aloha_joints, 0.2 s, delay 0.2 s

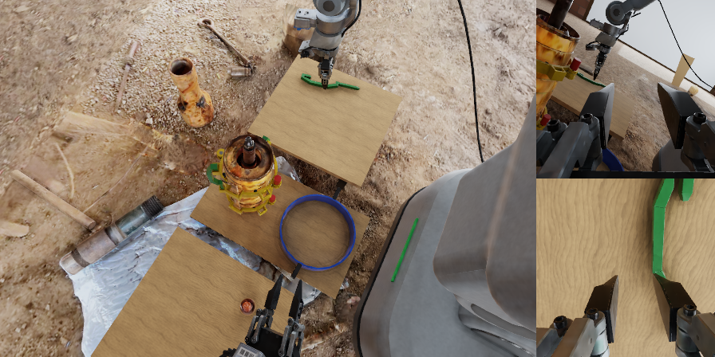R joints 27 48 -123 72 120 -39 -2, 401 -403 146, -14 0 -99, 22 -98 -3, 29. L joints 56 -13 39 -87 -89 -36 75, 234 200 371, 21 -98 6, -86 -15 50, 36. Camera 255 238 917, 18 -32 -93, -87 -49 0
[0.985, -0.234, 0.674, -1.521, -1.559, -0.622, 1.310, 0.35, 0.476, 0.841, -2.144, 1.257, 2.100, -0.673, -0.030, 0.29]

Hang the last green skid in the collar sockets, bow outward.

[0.985, -0.234, 0.674, -1.521, -1.559, -0.622, 1.310, 0.35, 0.500, 0.852, -2.187, 1.240, 2.101, -0.669, -0.045, 0.30]
